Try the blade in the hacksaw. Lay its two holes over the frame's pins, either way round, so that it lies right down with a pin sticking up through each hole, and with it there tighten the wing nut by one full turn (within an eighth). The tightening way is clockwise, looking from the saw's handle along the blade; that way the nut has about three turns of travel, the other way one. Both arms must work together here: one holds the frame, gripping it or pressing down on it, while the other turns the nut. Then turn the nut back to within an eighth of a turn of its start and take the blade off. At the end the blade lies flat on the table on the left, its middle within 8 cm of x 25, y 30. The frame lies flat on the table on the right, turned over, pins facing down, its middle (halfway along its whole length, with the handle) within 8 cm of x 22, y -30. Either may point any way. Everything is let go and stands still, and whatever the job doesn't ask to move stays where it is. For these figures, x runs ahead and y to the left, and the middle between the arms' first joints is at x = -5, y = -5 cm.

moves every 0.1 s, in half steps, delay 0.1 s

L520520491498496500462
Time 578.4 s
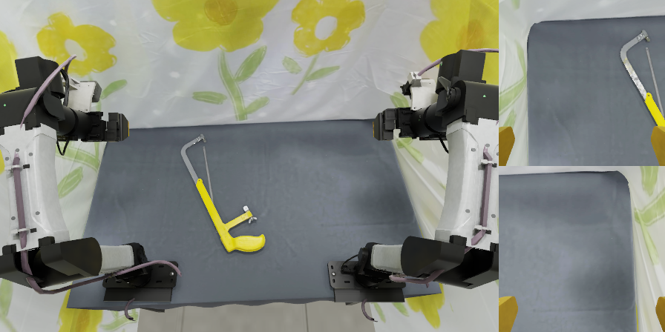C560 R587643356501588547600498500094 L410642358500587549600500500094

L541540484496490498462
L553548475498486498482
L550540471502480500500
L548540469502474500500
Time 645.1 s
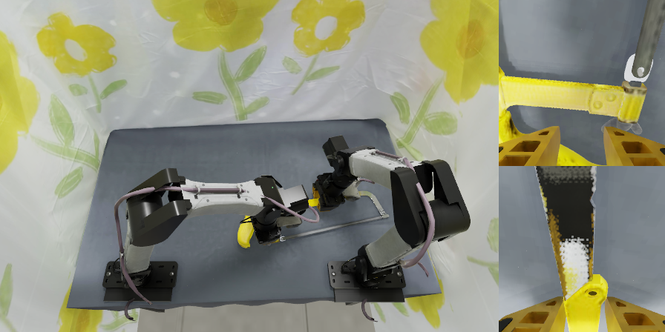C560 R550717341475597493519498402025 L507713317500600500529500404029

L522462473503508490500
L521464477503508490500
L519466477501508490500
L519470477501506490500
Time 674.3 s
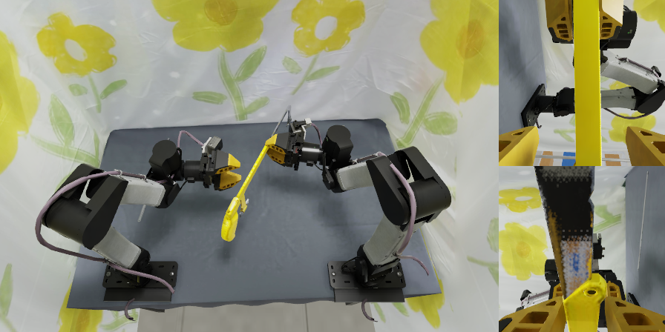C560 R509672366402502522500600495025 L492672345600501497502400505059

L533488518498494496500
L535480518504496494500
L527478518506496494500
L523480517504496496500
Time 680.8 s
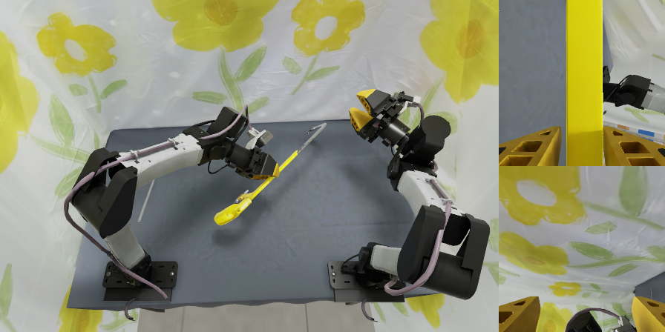C560 R565642379436492576502599512062 L516679345583551476544415469027

R517470511504508502500 L546534499533538518490
R513472509504506500500 L546538501535538520490
R512472507506504500500 L546540501537538518490
R510472507506504500500 L544542503539538516490
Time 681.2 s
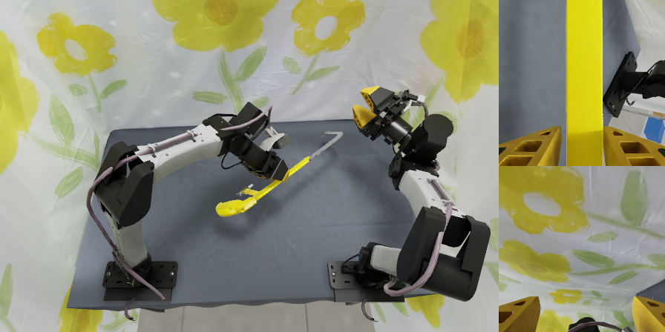C560 R567641380438492578502599512062 L521682344570566473548428449027

R508478506504504500500 L544544501539538516490
R504486504 L542548502537538518490
R502494502 L542550502537536518490
L540554502537536518490
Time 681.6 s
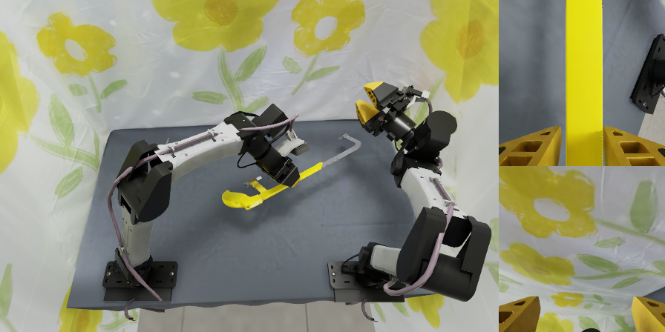C560 R568638381440490579503599514062 L528687343559577476543445428027

L538554502537536518490
L536556502539536518490
L536558502539536516490
L536560504541534516490
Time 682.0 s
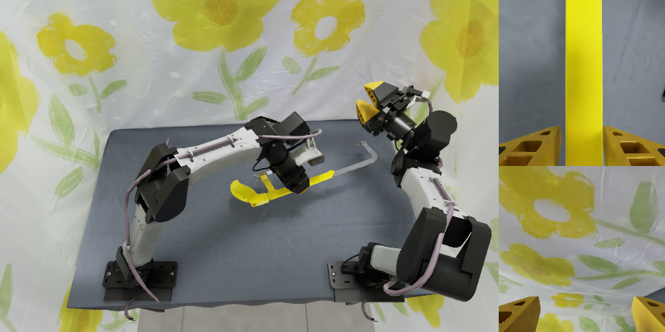C560 R568638381440491579503599514062 L534692343549586484533465412027

L536560504541534514490
L536560506543534514490
L533562508543534514490
L529564508543534514490
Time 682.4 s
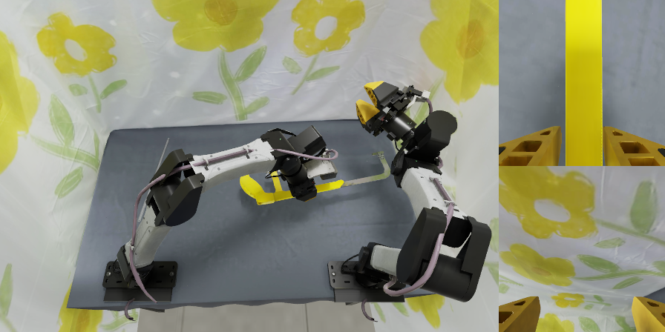C560 R568638381440491579503599514062 L540698342543590496519487403027

L521568511529524512490
L509572510517516513490
L498576508507508514490
L494566504503504512490
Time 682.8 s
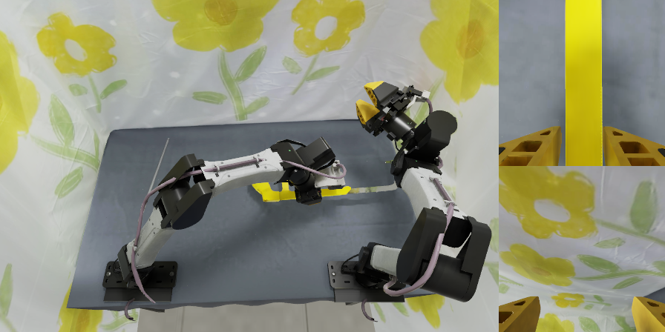C560 R568638381440491579503599514062 L545703342543590505508502400027

L492564498499504512490
L488566495497504512490
L488570495497504512490
L486572493497504512490
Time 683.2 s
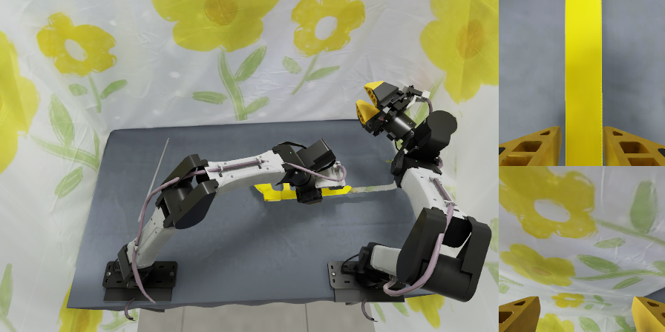C560 R568638381440491579503599514062 L546705344543590507508504400027

L486572493497504512490
L486572493495504512490
L486568493495504514490
L484562493495504514490
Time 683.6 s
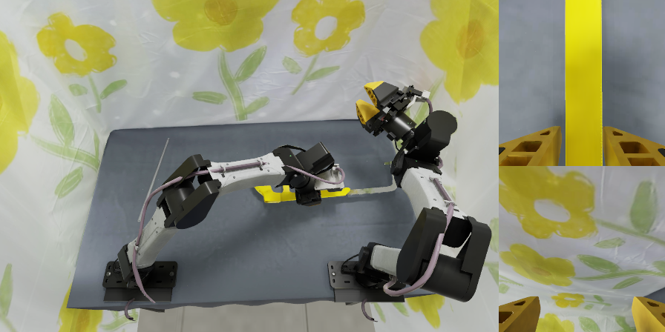C560 R568638381440491579503599514062 L546709344543590507508504400027

L486556493497504512490
L486550493497504512490
L486548493497504512490
L486548493497504512490
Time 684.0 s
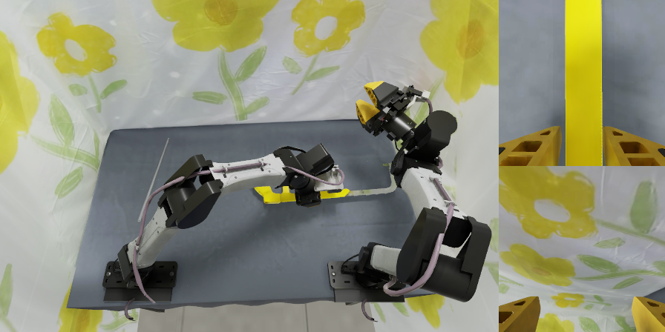C560 R568638381440491579503599514062 L546710344542590507507504400027

L486548493497504512490
L486544493497502510490
L490530495496502508490
L494512496
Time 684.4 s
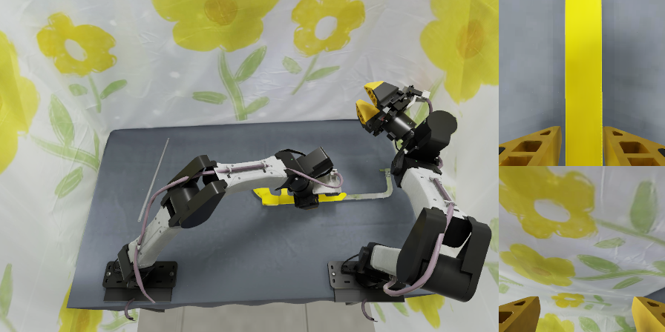C560 R568638381440491579503599514062 L544715343539592505506503400027

hold
hold
L500500500500500500524
L500500500500500500524
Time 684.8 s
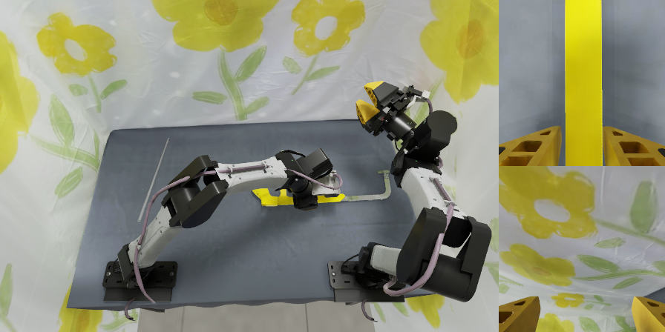C560 R568638381440491579503599514062 L544716343538592505506503400029

L500500500500500500519
hold
hold
hold
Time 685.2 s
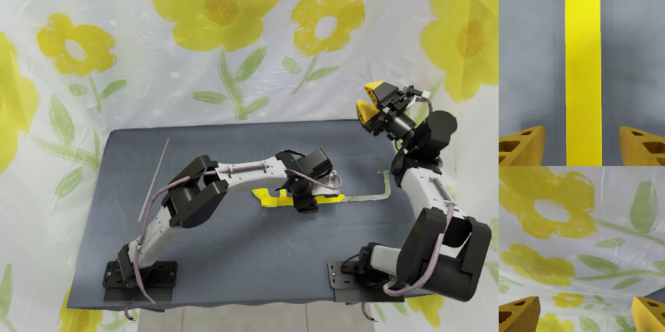C560 R568638381440491579503599514062 L544716343538592505505503400049

L488470497
L474440496
L456410495500498496540
L446380499504500492540
L422372497503500490523
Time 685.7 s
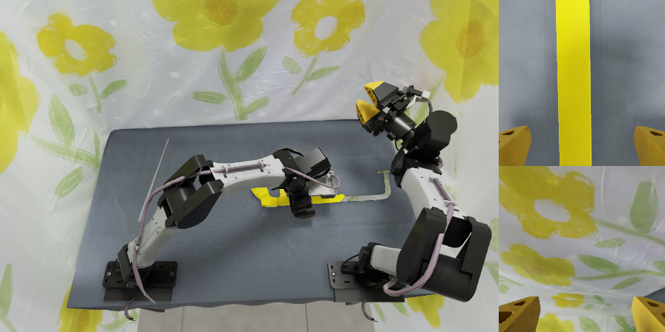C560 R568638381440491579503599514062 L539711341534594503505502400080

L404384498504500492505
L390400498
L390408496
L426438494
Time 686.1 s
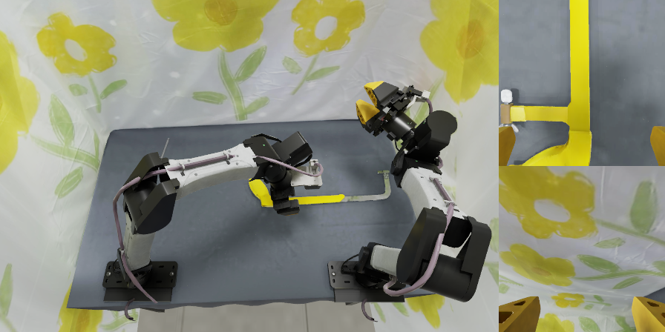C560 R568638381440491579503599514062 L524693340536593506505504400093

L464466496498502494500
L486492495
L488504493
L486504495
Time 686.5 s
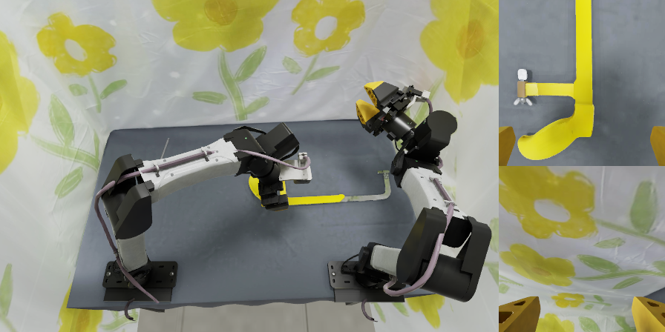C560 R568638381440491579503599514062 L519686340538592507505505400093

L486504495
L490500499
L496492498
L498490498
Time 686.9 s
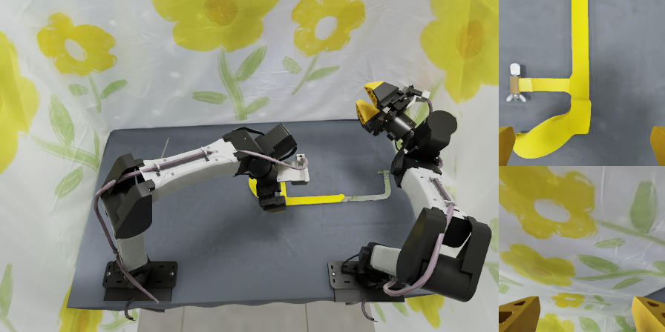C560 R568638381440491579503599514062 L517688339537593504505503400093

L500492500
hold
hold
hold
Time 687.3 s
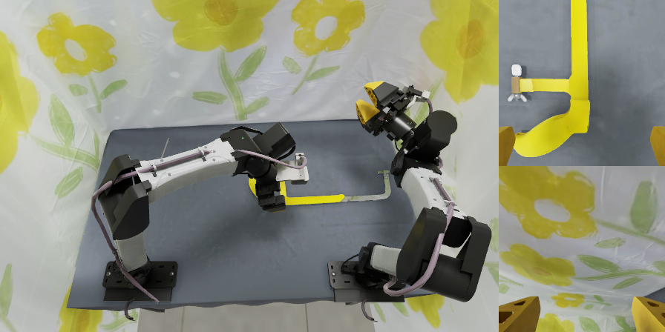C560 R568638381440491579503599514062 L517686339538592504505503400093

hold
hold
hold
hold
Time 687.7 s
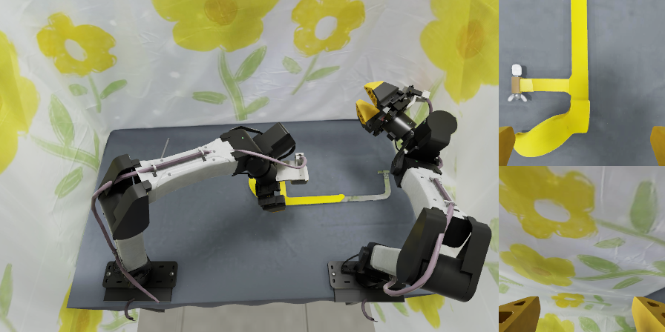C560 R568638381440491579503599514062 L517686339538592504505503400093

hold
hold
hold
hold
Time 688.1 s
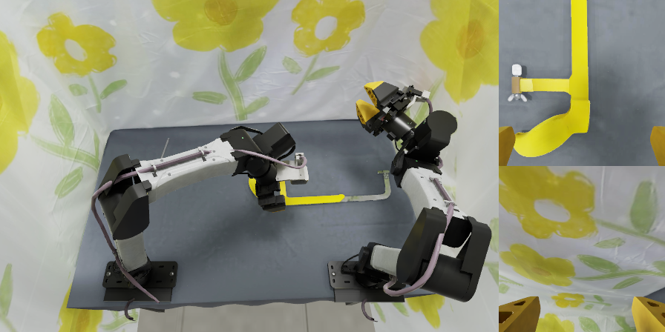C560 R568638381440491579503599514062 L517686339538592504505503400093

hold
hold
hold
hold
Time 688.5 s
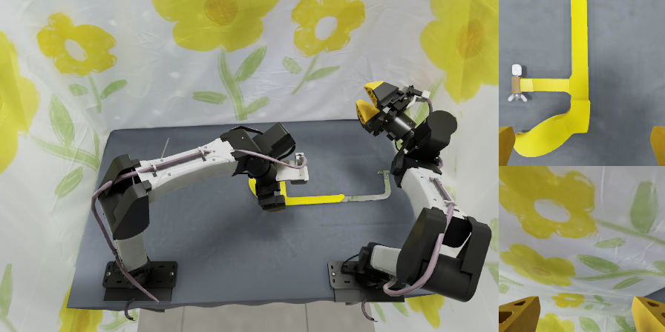C560 R568638381440491579503599514062 L517686339538592504505503400093

done
